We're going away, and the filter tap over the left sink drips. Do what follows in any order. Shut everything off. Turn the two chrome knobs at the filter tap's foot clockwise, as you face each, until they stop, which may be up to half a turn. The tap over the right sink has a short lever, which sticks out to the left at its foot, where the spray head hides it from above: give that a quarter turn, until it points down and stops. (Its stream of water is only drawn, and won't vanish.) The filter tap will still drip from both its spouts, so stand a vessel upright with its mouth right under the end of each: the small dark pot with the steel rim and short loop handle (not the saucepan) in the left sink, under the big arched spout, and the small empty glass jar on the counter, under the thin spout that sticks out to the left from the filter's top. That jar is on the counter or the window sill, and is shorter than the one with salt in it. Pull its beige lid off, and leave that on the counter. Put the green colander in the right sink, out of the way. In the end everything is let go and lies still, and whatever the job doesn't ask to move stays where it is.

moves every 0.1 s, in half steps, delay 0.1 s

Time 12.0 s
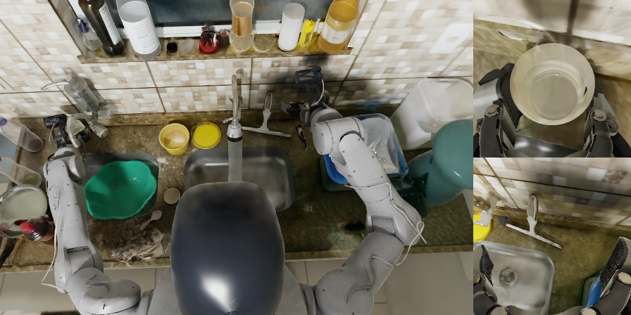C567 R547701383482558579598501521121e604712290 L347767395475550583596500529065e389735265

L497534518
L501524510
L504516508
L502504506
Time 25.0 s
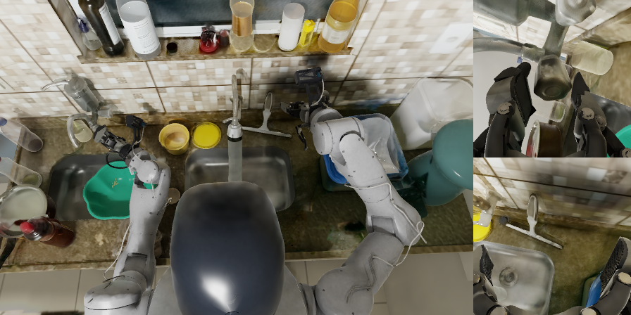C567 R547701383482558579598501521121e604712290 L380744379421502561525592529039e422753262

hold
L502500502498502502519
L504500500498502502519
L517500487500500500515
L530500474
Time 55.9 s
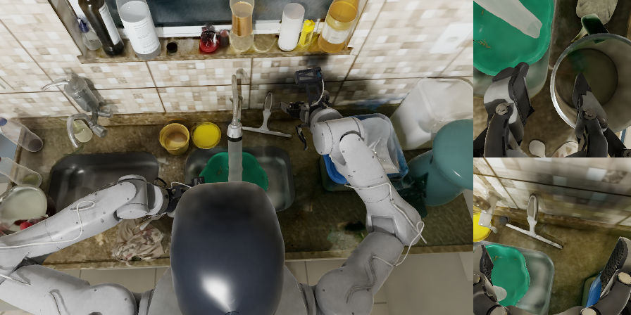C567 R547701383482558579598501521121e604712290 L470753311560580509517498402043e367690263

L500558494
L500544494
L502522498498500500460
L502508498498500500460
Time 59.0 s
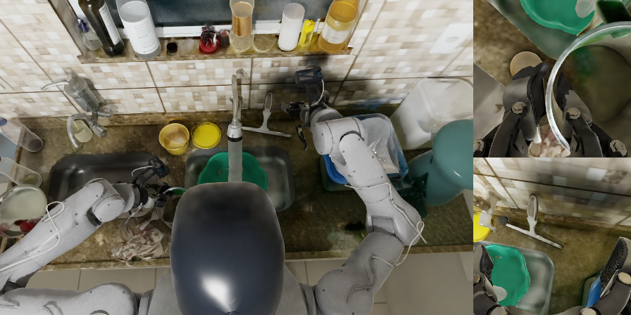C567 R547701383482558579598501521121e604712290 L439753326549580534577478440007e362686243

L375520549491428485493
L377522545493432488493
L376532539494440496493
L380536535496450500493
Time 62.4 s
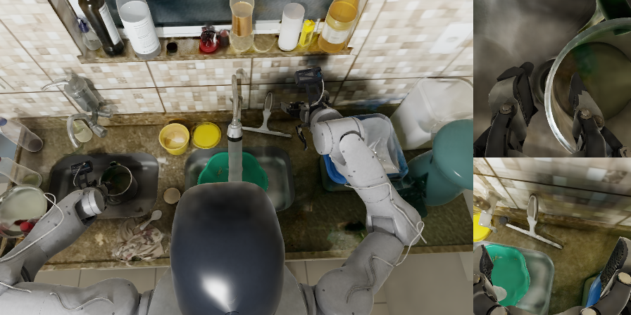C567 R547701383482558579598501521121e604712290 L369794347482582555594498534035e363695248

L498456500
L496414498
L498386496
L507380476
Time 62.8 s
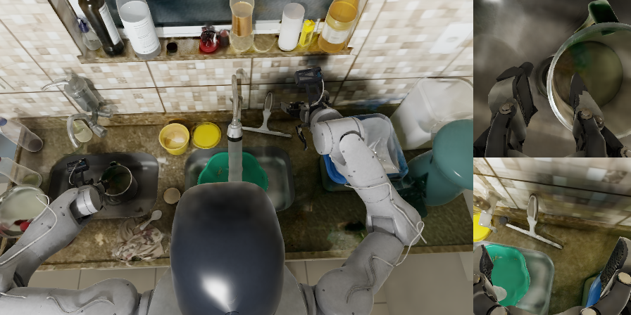C567 R547701383482558579598501521121e604712290 L369780345482582554594498534035e362690242

L519390453502500500500
L519422453
L514444471
L507474486
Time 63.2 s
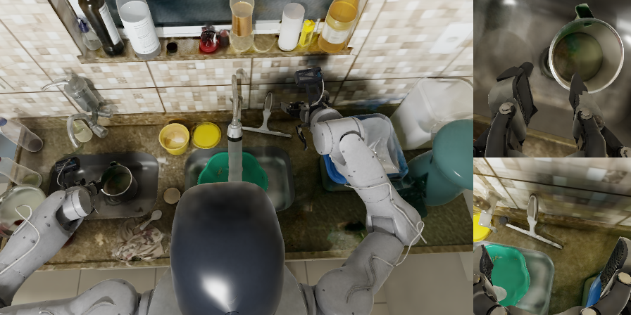C567 R547701383482558579598501521121e604712290 L373764336482582554594498534035e362682233

L500488498
L498496500
L498496500
L498496500
L498496502
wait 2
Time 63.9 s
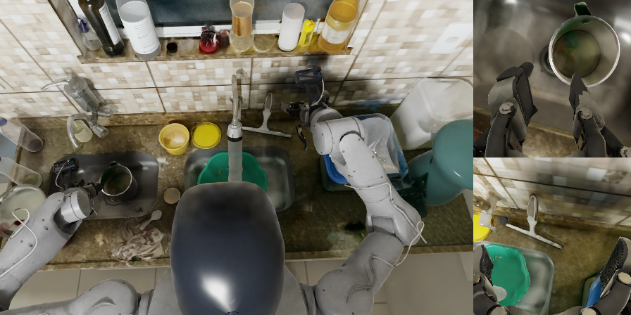C567 R547701383482558579598501521121e604712290 L373763336482582554594498534035e362681231

hold
hold
hold
hold
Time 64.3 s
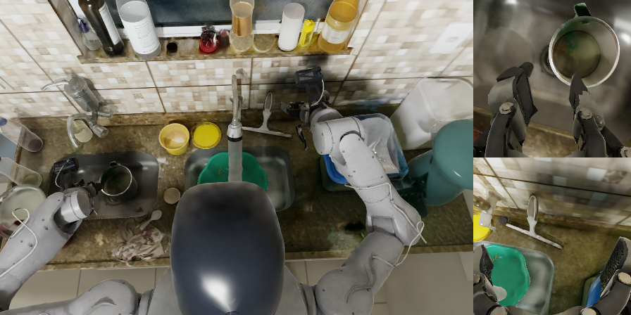C567 R547701383482558579598501521121e604712290 L373763336482582555594498534035e362681231

hold
hold
hold
hold
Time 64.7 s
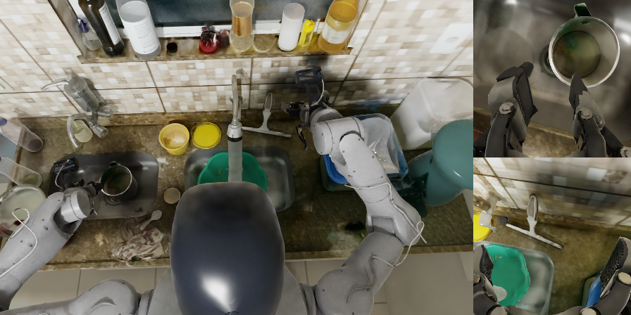C567 R547701383482558579598501521121e604712290 L373763336482582555594498534035e362681231

hold
hold
hold
hold
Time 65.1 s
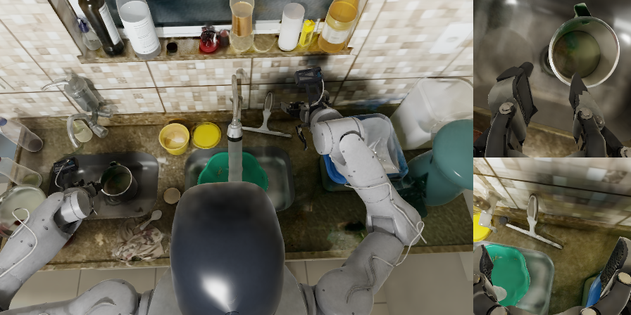C567 R547701383482558579598501521121e604712290 L373763336482582555594498534035e362681231

done
